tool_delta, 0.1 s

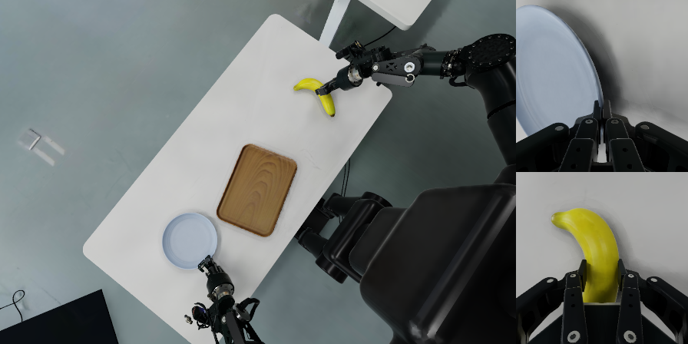R 250 884 433, -42 89 14, 76 26 59, 39. L -168 884 -200, -42 81 40, 59 58 -56, 5. Camera 909, 1 99 12, 100 -1 0

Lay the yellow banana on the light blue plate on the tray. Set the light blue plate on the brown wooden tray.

R498500502500499500461 L500500500500500500495
